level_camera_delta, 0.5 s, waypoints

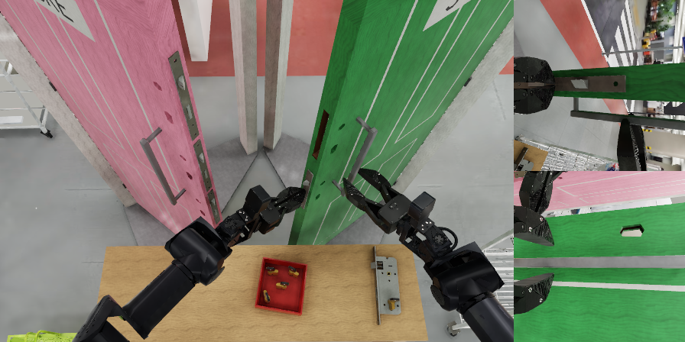R 235 930 444, -60 17 78, 80 0 61, 41. L 117 1021 438, 75 34 56, 60 0 -80, 5. Camera 1148, 0 90 44, 100 0 0

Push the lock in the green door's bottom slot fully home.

R518497481500501499501 L481492484500500500536
